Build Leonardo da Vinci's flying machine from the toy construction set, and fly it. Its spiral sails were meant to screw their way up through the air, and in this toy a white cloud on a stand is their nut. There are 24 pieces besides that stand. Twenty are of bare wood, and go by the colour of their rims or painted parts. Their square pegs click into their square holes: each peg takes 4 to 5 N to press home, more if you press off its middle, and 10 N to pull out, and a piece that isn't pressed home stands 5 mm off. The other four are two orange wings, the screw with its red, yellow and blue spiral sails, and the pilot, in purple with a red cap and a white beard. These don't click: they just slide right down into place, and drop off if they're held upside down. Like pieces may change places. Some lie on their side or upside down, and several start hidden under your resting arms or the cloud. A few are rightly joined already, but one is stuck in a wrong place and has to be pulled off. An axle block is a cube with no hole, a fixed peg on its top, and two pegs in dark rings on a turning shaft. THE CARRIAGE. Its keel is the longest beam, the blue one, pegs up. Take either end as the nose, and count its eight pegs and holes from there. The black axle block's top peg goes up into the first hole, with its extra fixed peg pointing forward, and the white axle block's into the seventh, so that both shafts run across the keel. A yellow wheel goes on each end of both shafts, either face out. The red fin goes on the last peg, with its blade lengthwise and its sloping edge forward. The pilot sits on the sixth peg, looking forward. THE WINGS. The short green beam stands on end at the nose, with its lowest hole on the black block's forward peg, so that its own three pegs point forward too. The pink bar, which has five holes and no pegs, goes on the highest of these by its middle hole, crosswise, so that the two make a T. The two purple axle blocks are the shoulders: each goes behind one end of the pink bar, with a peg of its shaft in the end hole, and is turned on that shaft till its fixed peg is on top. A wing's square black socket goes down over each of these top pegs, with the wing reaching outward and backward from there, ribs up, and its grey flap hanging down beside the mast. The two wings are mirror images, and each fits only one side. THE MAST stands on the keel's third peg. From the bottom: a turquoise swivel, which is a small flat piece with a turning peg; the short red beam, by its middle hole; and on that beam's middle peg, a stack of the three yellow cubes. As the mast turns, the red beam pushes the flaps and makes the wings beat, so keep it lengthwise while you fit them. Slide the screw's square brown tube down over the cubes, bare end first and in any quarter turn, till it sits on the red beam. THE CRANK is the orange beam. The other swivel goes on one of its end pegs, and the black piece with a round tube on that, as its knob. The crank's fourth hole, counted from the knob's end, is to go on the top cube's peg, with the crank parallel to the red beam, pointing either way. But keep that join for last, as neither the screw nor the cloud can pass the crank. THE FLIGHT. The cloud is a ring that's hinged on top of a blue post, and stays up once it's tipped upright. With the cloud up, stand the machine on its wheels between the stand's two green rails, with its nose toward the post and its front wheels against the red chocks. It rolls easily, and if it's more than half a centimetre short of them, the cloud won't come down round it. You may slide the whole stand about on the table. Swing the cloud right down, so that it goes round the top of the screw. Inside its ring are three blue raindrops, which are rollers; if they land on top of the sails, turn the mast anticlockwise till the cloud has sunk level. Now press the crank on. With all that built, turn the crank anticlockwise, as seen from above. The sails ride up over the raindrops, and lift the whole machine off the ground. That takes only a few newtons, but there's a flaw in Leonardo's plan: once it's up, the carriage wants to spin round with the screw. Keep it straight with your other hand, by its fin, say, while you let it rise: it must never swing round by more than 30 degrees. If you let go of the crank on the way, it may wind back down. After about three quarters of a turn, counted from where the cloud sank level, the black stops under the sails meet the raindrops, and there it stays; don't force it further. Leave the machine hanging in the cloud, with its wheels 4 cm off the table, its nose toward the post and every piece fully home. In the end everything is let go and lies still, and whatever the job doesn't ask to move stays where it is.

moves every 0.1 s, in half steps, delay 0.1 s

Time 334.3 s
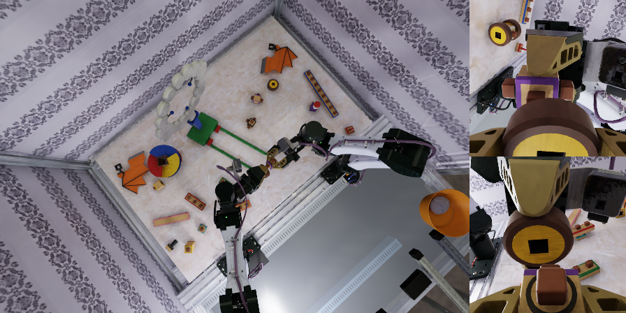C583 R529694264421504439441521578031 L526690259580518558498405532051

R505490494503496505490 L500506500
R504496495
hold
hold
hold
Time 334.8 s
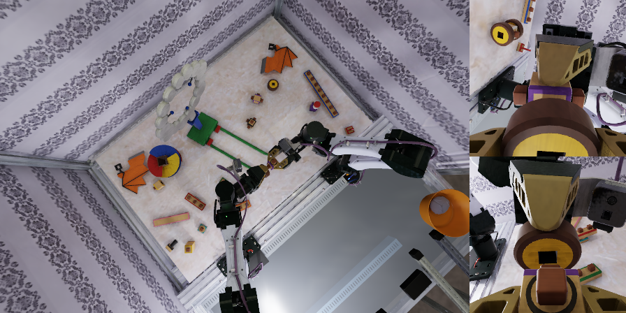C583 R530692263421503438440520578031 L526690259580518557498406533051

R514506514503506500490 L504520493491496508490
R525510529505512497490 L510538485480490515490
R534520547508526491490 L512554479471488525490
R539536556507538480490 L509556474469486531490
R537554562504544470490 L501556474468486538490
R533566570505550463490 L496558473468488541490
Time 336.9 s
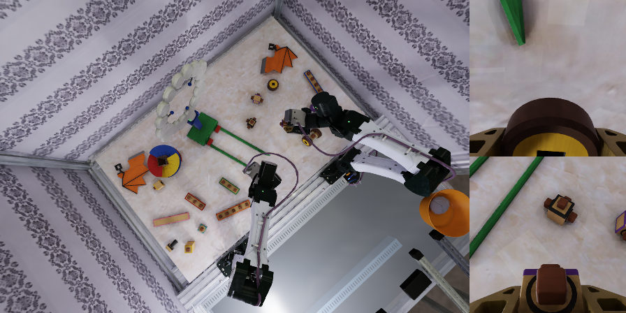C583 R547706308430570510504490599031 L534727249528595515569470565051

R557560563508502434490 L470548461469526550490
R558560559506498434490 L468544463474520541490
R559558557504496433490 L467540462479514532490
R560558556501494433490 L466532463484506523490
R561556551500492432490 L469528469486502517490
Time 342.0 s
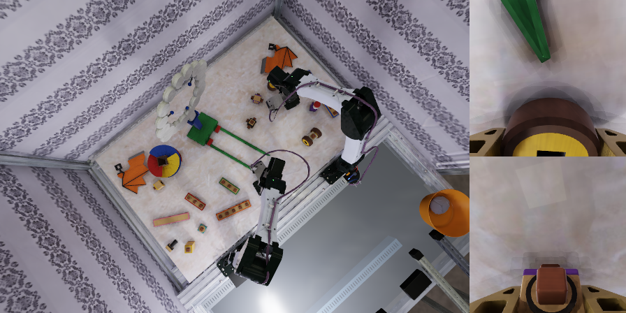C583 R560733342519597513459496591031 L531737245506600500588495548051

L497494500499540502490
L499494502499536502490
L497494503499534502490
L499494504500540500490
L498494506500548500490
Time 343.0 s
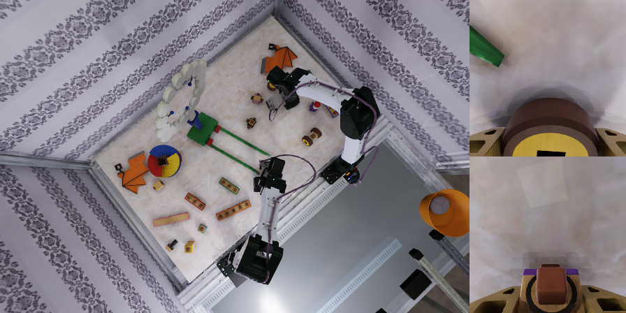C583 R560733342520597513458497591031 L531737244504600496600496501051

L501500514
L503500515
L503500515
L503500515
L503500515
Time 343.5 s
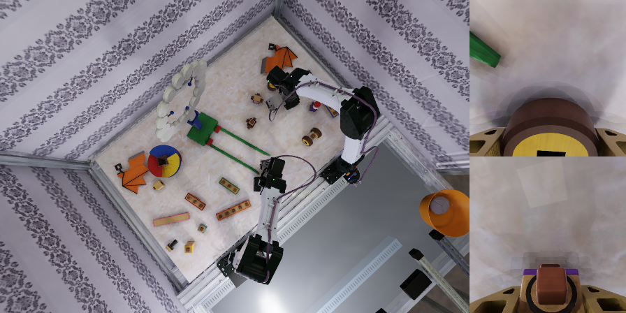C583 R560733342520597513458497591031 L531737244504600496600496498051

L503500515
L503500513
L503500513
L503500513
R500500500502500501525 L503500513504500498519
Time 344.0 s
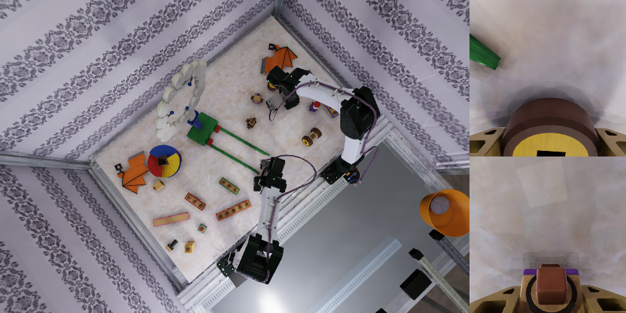C583 R560733342520597513458497591031 L531737244504600496600496498051

R500500500502500501525 L503500513504500498519
R500500500502500501522 L503500513504500498518
L501500508
L501500508
L501502508
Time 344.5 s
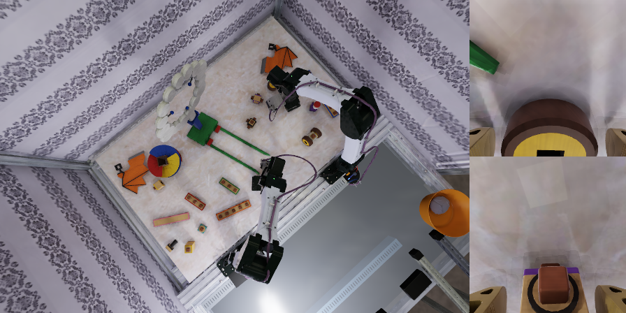C583 R560733342520597513459497591054 L531737244504600496600496497069

R495480496 L500482500500500500500
R492462494 L499464492
R488434490 L488438508504502495500
R483408489 L479412522509502489500
R485404490 L469408547520504483500
R487414484502502501500 L463410560528506476500
R492426478 L471426554526508475500
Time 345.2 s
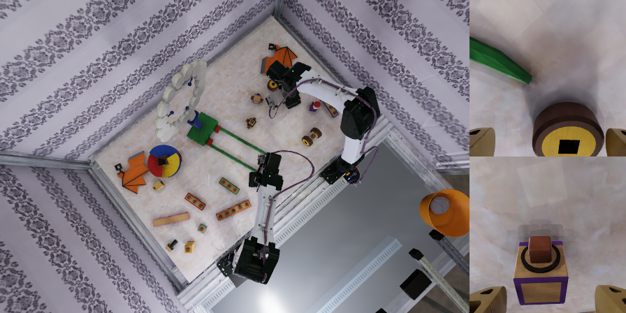C583 R559726343520597512459497591054 L526731250506600501600494497069

R494440479 L479438563529514475500
R494454482 L484442578537518474500
R494460485 L491444579539516475500
R491460489505502504500 L489450588543518476500
R488460490506500505500 L488454595545520478500
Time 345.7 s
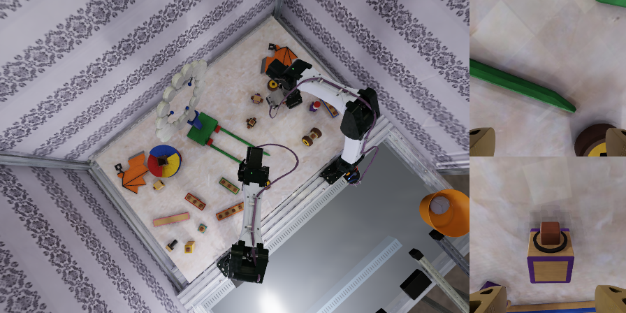C583 R559723341522597510459500591054 L517726261516598514598486490069

R488460490506500505500 L493456586541520479500
R489462491506502505500 L490464593544522482500
R489462491506502505500 L490474596544524485500
R488462493506502505500 L494476581538522485500
R488462493506502505500 L494476589543524489500
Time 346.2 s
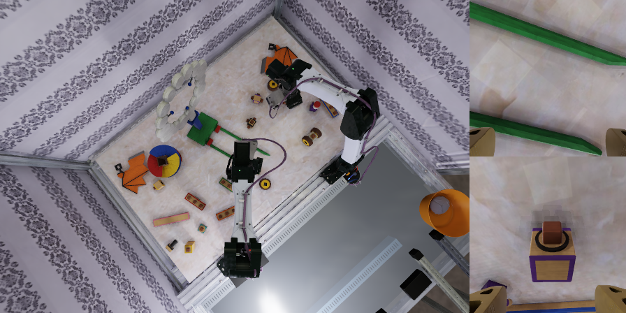C583 R559722341523597510459500591054 L512725273522593528596483479070

R488462493506500505500 L491472597549526489500
R488464493506500505500 L497468584543522489500
R488464493505500507500 L495472590545524490500
R488464493505500507500 L498470590546526492500
R488464493505500507500 L503470583542524493500
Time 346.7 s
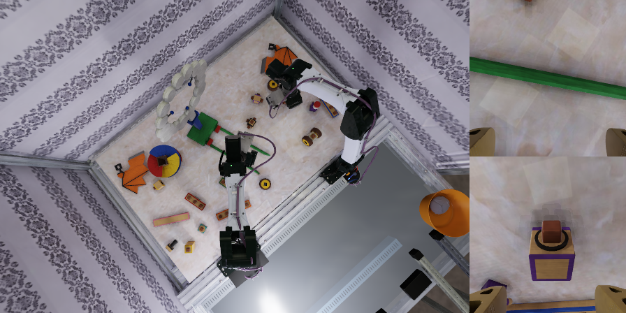C583 R559722341523597510459500591055 L508728286528586542592487464070

R488464493506500505500 L504472576541522495500
R488464493506500505500 L506468570539522494500
R490466494505502507500 L507466569539522494500
R492468494506502505500 L507466563536520494500
R492468494506502505500 L508464553531516494500
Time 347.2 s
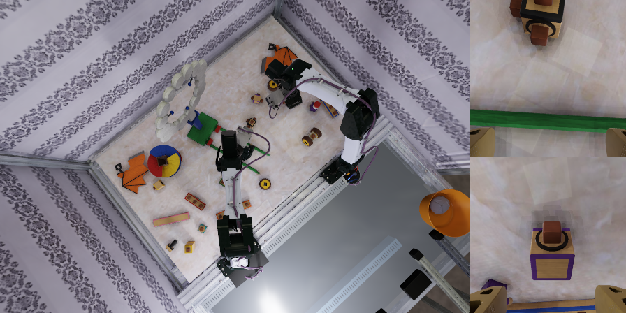C583 R558721341523597510458500591055 L506731295532581550588494454070

R494470495506502505500 L510464547528514495500
R492470494505502507500 L512464544526512493500
R492470494505502507500 L511466543525512492500
R492472494506502505500 L512470542525512492500
R492472494505502504500 L512470542525512492500
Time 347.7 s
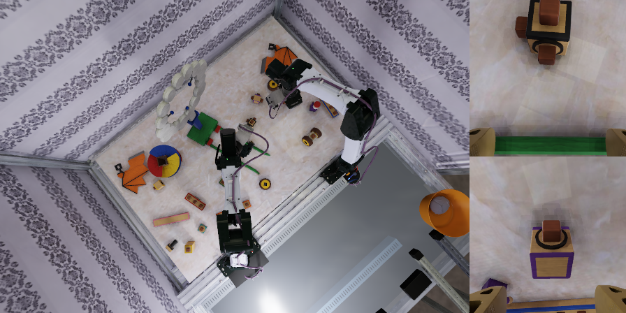C583 R558721341522597510459500591055 L507732298533578553586498450070

R492472494505502504500 L510466537522510492500
R492472494505500504500 L509462533519508493500
R491474495505500504500 L510460529518508491500
R491474495506500505500 L509460526518506491500
R493474496505500507500 L509462523515506492500
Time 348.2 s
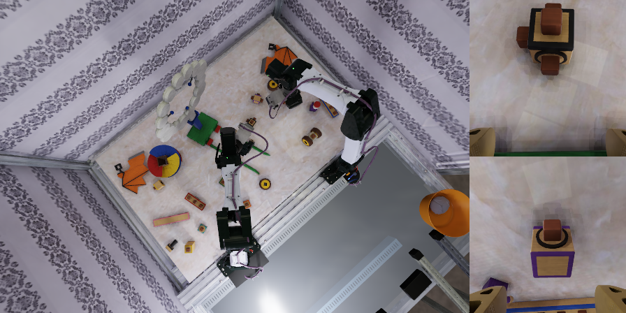C583 R558721341522597510459500591055 L507732300534576555585500447070

R491474495505500507500 L508464522515506492500
R491474495506500505500 L508464522515506492500
R491474495505500504500 L508464522515506492500
R491474495505500504500 L508464522515506492500
R491474495505500507500 L508464522513506490500
R493474496505500504500 L509464521513506490500
R493474496505500504500 L507468519512504492500
R491474495503500505500 L507476514511504493500
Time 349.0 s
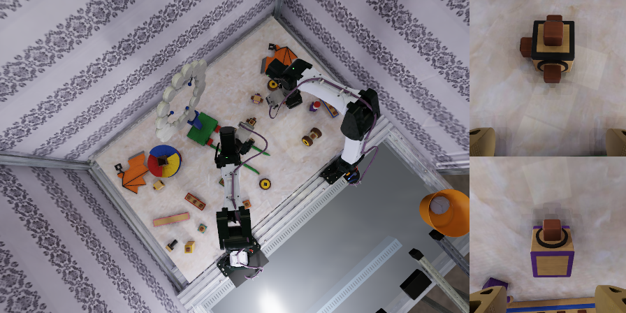C583 R558721341522597510459500591055 L507731301535575556584500447070

R491474495505500507500 L507476514511504493500
R491474495505500504500 L507478514509504495500
R493474496505500504500 L507478511508502494500
R493474496505500504500 L507480511508502494500
R491474495503500505500 L507480511508502494500
R491474495503500505500 L507478511508502494500
R491474495505500504500 L507480511508502494500
R491474495505500504500 L507480511508502494500
R492474494503500505500 L507480511508502494500
R494476495505500504500 L505480509508502494500
R494476495505500504500 L506480508508502494500
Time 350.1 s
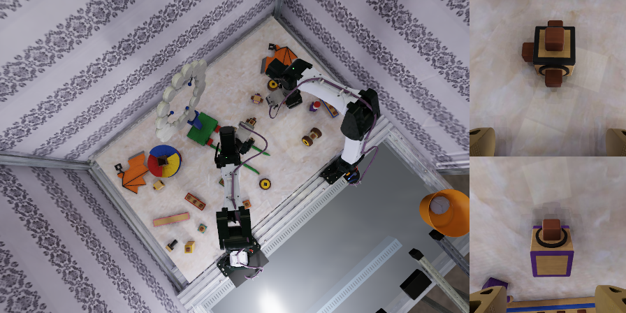C583 R558721341522597510459500591055 L507730302536573558584501446070

R492476494503500505500 L506482508507502495500
R494476495505500504500 L505484507504502495500
R494476495505500504500 L503484505504502495500
R492476494505500504500 L505484504504502495500
R492476494505500504500 L508482506505502494477
R493476496505500504500 L510480506506504490477
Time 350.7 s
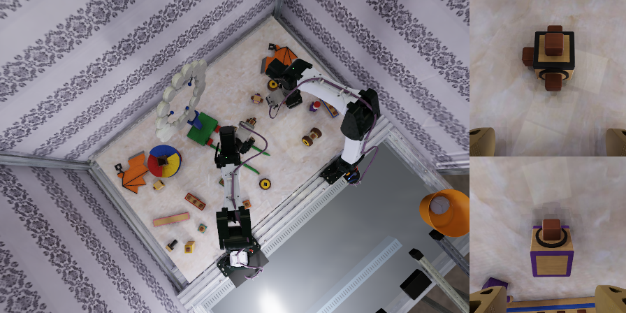C583 R558721341522597510459500591055 L508730303536573558584501446059

R494476495505500504500 L510480506506504490487
R494476495503500505500 L509480508506502492500
R494476495505500504500 L514496517504504495500
R492476494505500504500 L519508524503504497500
R491476495503500505500 L524514528503506500500
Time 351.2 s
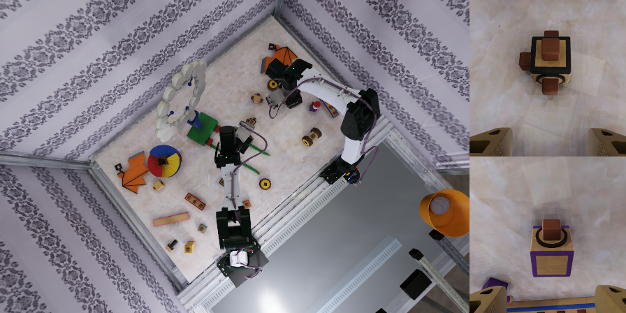C583 R558721341522597510459500591055 L508730304538572558583500445047

R493476496505500504500 L525516523
R492476494505500504500 L526508522
R494476495505500504500 L528500523506502500500
R494476495505500504500 L525498523506502500500
R494476495505500504500 L520494520
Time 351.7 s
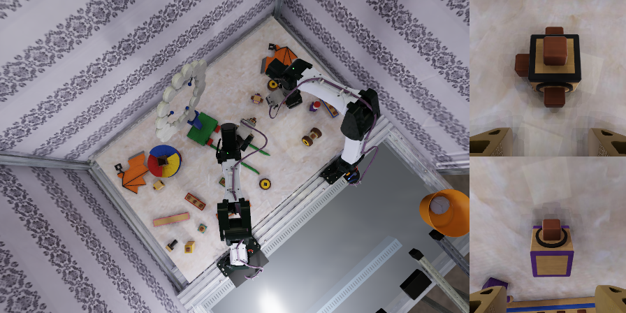C583 R558721341522597510459500591055 L510735306539573557583499444047

R494476495505500504500 L517496520
R494476495505500504500 L517498520
R494478495505502504500 L519500521
R495482496 L519498518
R497490500 L514496514
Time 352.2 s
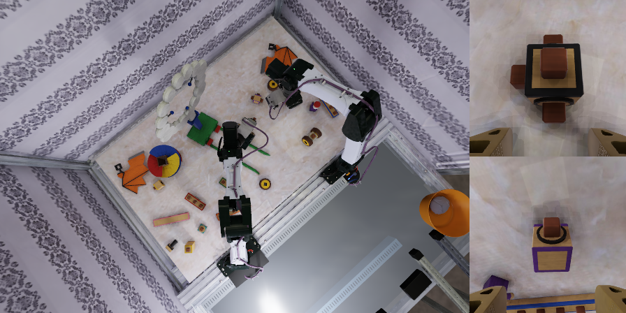C583 R558718340521597512458498591055 L511736308540572557582500443047

R499496502 L513492513
L511492512
L511492512
L512492510
L511492509
L511492509
L511492509
L511492509
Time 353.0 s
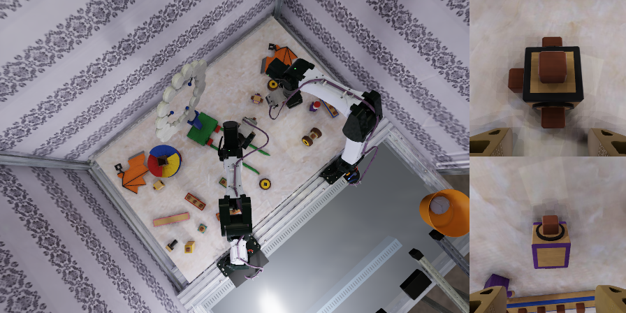C583 R557718340520597512459497591055 L512736309540572557582500443047

L511492509
L511492509
L506494508
L500494506
L497496503
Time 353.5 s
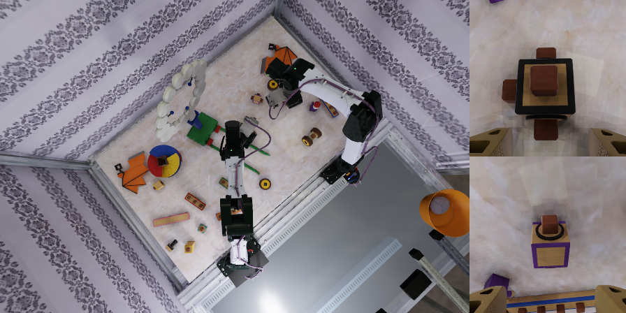C583 R557717340520597513459497591055 L513736310540571558582500443047

L497498503
L497498503
L497498503
L497498503
L497498503
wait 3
L498500499500500500460
L498500499500500500460
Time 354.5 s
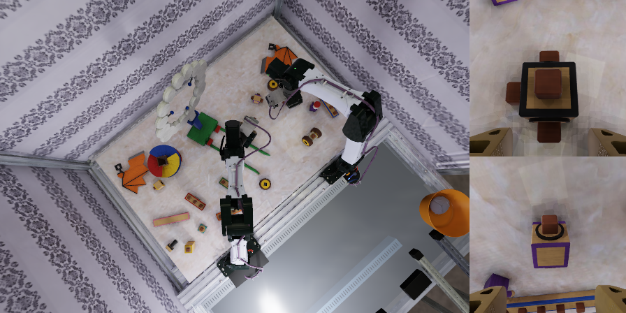C583 R557717340520597513459497591055 L513735310540571558582501443026

L500500500500500500474
L498500499500500500488
L498500499500500500488
L500500500500500500488
R512490492502508507500 L498480499
R526478485504520511500 L498460499
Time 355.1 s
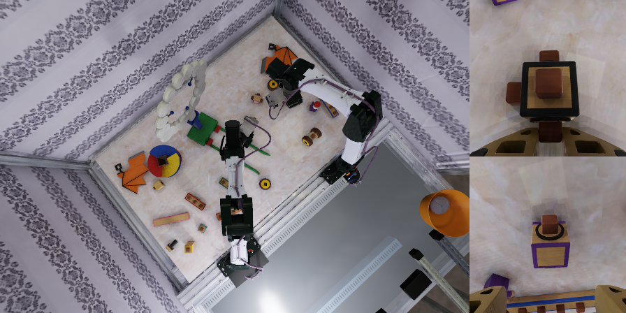C583 R557717340520597513460497591055 L513735310539571558582501443013

R541466477507530516500 L497450487491492489490
R547458475509538523500 L496442473478484479490
R552460476508544525500 L502436457469478471490
R549466479508546528500 L511424449466478466490
R545470478505546528500 L515412445468476463490
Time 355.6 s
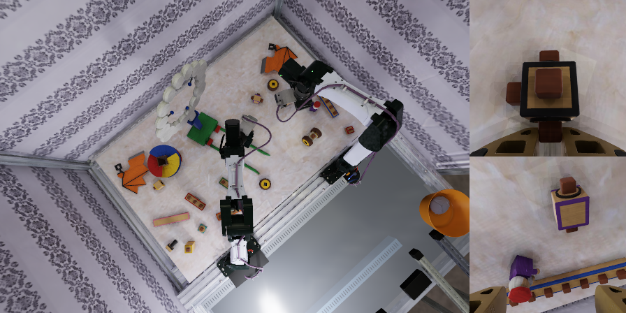C583 R567708334515598516479487597055 L513734307540575552587487452013

R542472475505546528500 L516408443470476461490
R541472477504546529500 L517414439468476460490
R542472475504548529500 L517424433464476459490
R542474475502548528500 L518432429461474459490
R542474472502546528500 L516436425460474461490
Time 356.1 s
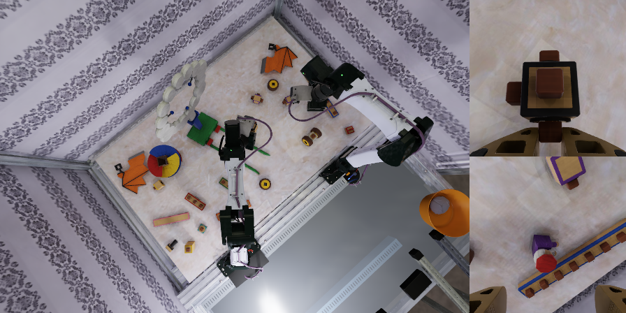C583 R576699330505598520508480598055 L516726300546576545589463472013

R539480472501542524500 L517436423458474462490
R536484473498540522500 L517438420458474462490
R521496481496528515500 L518444416457474464490
R510508488494518510500 L517448415456472463490
R502516491494508508500 L518454410454472464490
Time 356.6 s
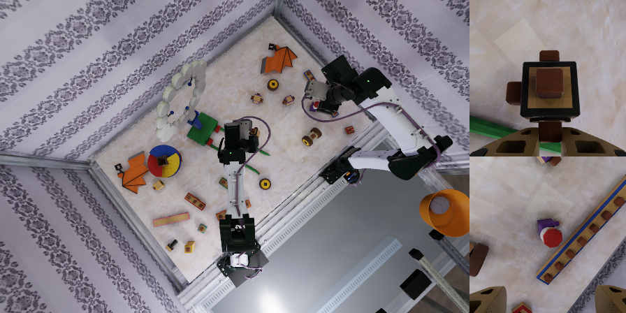C583 R582693326499597523529478593055 L519720293552577538584446495013

R501518496494506508500 L519456409453472463490
R500516497495504506500 L519456409451472464490
R500514497495504506500 L519456409453472466490
R500514497496504505500 L519456409452472467490
R500514497496504505500 L520458407452472467490
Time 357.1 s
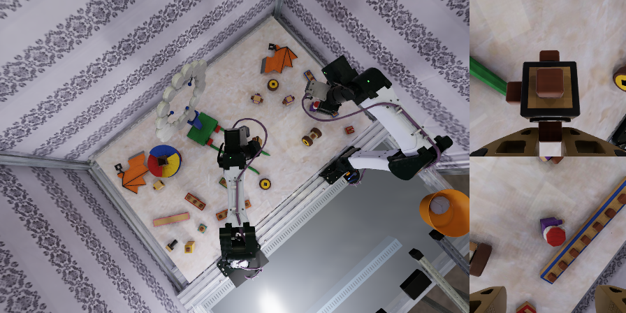C583 R583693326499598522530479593055 L521717283558576529573436524013

R500514497496504505500 L520458407452472467490
R500514497496504505500 L522460406449472468490
R500514497496502505500 L523462407449472468490
R498510499498502506500 L524462406448472469490
R499508502498502506500 L526464404448472469490
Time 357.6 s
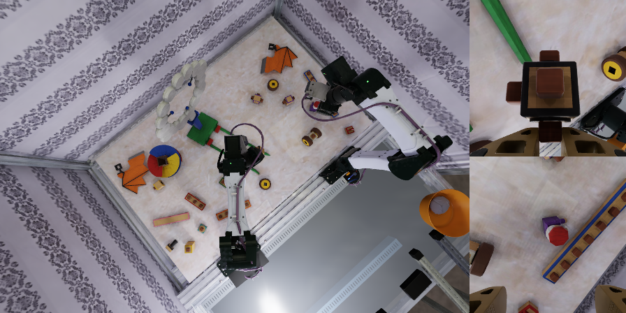C583 R583694325499598521531480593055 L525714272564574521556437554013

R499506502498502506500 L526464404446474471490
R497506503500502506500 L526464404446474471490
R496506502 L526466404445474472490
R496506502 L527468403445472472490
R499506502 L526470404445472472490
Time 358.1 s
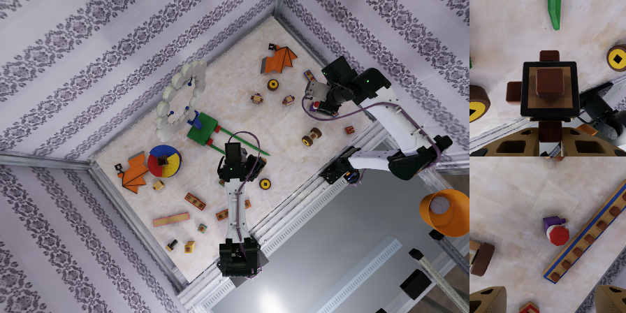C583 R583694325499598521531481593055 L527714263569572514540448575013

R499506502 L527472405444472474490
R497506503 L527476405444474474490
R497506503 L526480410445474475490
R497506503 L524484416448478478490
R497506503 L522482424453480479490
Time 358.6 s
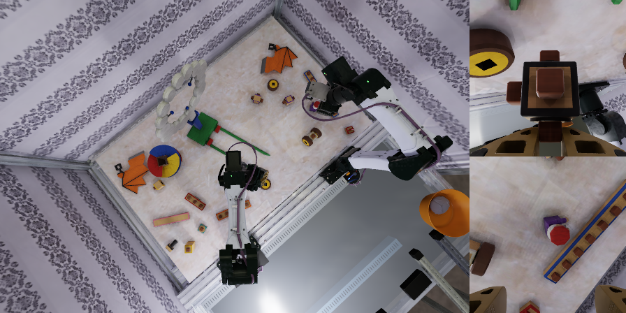C583 R583694325499598521531481593055 L529715253573568507521467592013

R497506503 L517478439466486482490
R496506502 L515480445472490484490
R497504503 L514482449476492485490
R495500506 L514486449477492484490
R495498506 L513486451479494485490
